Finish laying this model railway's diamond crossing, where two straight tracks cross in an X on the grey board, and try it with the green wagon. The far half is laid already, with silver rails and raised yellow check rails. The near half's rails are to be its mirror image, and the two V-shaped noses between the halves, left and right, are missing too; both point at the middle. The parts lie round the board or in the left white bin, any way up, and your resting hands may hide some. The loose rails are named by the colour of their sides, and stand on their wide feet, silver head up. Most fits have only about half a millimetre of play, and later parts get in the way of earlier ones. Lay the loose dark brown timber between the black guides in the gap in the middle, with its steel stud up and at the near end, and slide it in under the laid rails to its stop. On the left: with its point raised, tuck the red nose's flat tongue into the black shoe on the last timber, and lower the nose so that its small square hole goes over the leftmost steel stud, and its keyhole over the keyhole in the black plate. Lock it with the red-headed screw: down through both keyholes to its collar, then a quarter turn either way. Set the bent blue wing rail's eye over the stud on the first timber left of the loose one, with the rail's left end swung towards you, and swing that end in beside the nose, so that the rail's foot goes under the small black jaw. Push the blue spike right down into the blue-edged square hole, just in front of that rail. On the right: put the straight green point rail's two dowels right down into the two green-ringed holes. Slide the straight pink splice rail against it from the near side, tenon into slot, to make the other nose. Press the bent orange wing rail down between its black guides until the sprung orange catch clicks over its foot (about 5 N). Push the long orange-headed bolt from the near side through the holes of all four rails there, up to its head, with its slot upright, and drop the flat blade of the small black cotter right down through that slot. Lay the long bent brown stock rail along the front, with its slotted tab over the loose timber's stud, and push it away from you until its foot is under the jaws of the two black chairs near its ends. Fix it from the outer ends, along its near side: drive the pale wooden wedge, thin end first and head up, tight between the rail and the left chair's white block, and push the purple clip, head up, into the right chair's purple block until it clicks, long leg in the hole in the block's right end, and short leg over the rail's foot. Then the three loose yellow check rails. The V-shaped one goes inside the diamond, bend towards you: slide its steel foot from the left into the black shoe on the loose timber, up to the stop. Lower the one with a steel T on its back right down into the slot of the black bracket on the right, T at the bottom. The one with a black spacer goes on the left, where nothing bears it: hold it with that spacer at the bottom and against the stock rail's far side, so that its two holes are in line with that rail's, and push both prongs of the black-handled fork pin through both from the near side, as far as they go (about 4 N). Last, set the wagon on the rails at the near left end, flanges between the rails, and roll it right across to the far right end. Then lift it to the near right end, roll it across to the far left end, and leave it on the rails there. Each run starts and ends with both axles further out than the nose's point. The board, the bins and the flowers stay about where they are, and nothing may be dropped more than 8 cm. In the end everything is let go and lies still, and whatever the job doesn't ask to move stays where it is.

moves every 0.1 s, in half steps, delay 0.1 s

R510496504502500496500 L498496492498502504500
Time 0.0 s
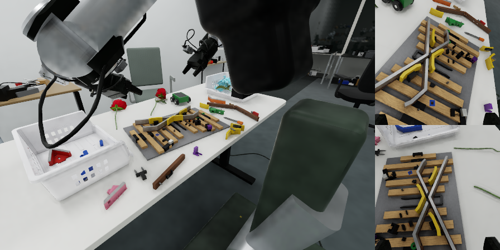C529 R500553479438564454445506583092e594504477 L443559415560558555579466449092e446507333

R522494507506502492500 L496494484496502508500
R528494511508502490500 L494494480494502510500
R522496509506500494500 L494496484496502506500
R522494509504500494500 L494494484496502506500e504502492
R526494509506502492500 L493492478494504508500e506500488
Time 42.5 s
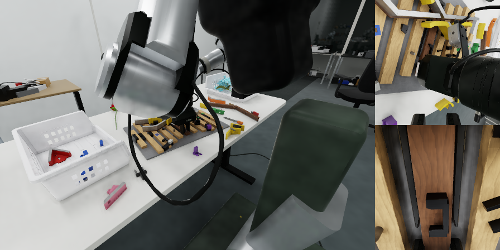C529 R495609425506599492582500558024e544517454 L477570408539571559537429560021e480519313

R492500506
R490500508e488490506
R492498506e488488508
R490498508
R490498508
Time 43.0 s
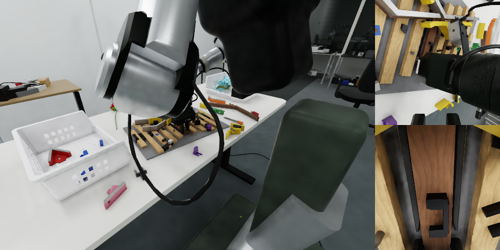C529 R495609426507599491582500558024e543516455 L477570408539571559537429560021e480519313

R490498508
R492500506
R492500506
R494498504
R496498502
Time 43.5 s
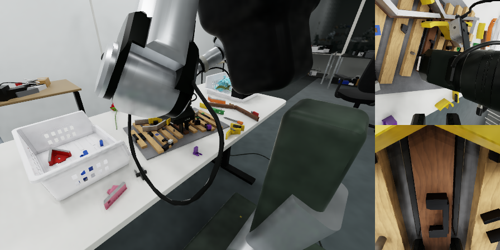C529 R494609427506599491582500558024e542515455 L477570408539571559537429560021e480519313

R496498502
R496498502
R496498502
R496498500
hold
R496500502
R498498502
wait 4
R498500502500500500514
R498500502500500500508
R500472502
R504446500
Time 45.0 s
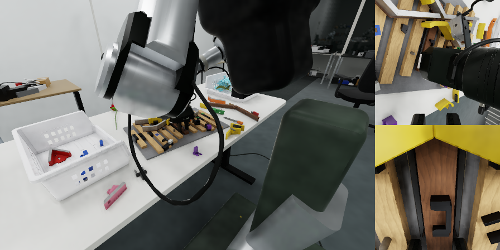C529 R493608427506599491582500558032e542515455 L477570408539571559537429560021e480519313

R502462504
R506492504
R508504502
R508504500
R508504500
R508504500
R508504500
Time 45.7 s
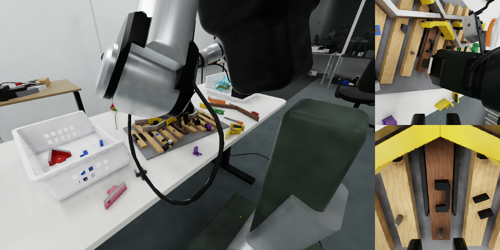C529 R492602427505599491582501558032e543513459 L477570408539571559537429560021e480519313

R504502500
hold
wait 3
L490502498498498506500
L478506495496494510500
L476506495498494510500
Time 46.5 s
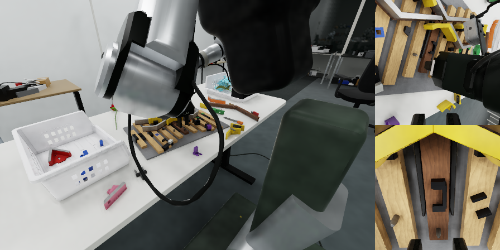C529 R493602427506599491582500558032e543513459 L475570407536572559538431562021e480519312

L474508495498494510500
L474508495496494510500
L472508495496494508500
L472508495496494508500
L470508493496494510500
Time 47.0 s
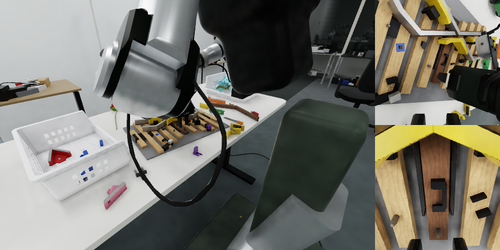C529 R493602427506599491582500558032e543513459 L469573406527577558540436566021e481519311

L472508495496494510500
L478506495498496508500
L478506497498496508500
L474508493496496508500
L472508495496494508500
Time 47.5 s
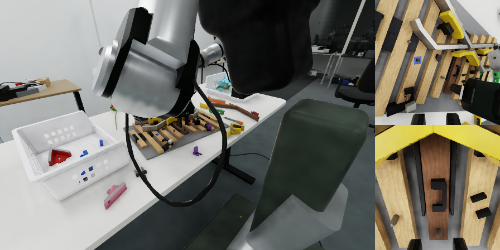C529 R493602427506599491582500558032e543513459 L462575404518580557542441569021e480518311

L470508495498494508500
L472506497498496508500
L472508495496496508500
L470508495498494508500
L476506497498496506500
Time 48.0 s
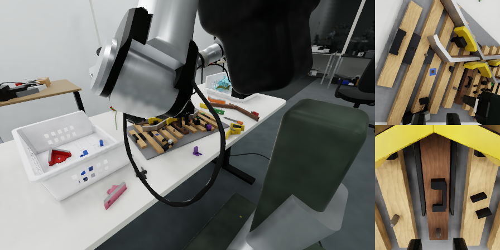C529 R493602427506599491582500558032e543513459 L455577402510583555543447573021e480518311

L480506496498496506500
L476506495498496508500
L472506495498496508500
L472508495496496506500
L470508495496494506500
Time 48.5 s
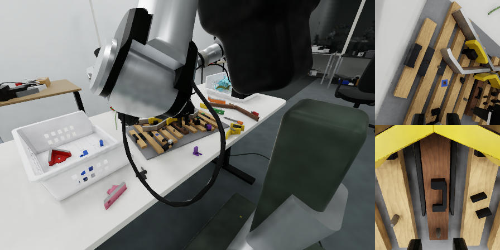C529 R493602427506599491582500558032e543513459 L449579401503585553544451575021e480518311

L470508495498494508500
L472508497498496508500
L480506498498498506500
L478504499498496506500
L474506497498496506500
